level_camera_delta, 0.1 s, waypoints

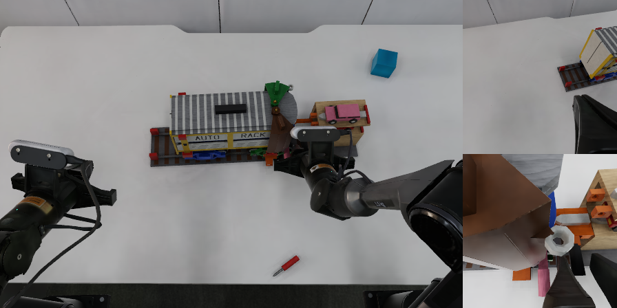R 162 768 327, -4 71 71, 100 2 4, 31. L -258 612 228, 14 65 75, 98 -1 -18, 0. Camera 845, -1 92 38, 100 1 0

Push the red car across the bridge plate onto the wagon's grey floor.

R500498498499500500502 L499500500499499499500
